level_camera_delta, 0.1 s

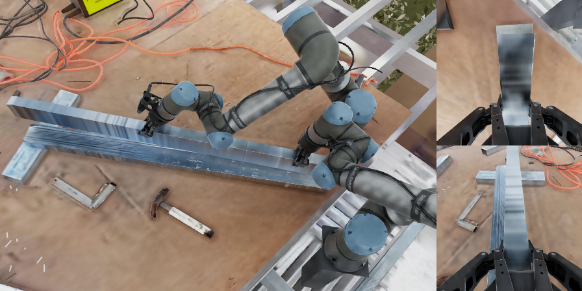R -286 1112 730, -61 78 10, 19 3 98, 44. L 288 1147 618, -21 98 1, -19 -3 -98, 44. Camera 1287, 0 86 51, 100 0 0

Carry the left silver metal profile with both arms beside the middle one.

R505500514501500500459 L504499516501500500460
